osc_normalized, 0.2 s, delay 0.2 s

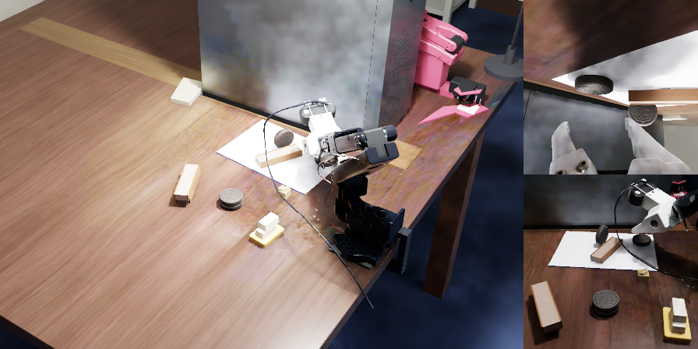R 160 -138 49, 59 -53 -61, 65 76 -4, 52. Camera -382 822 833, 45 -65 -62, -82 -57 0

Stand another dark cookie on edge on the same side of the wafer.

[-0.012, -0.002, -0.003, 0.004, -0.016, -0.020, 0.08]
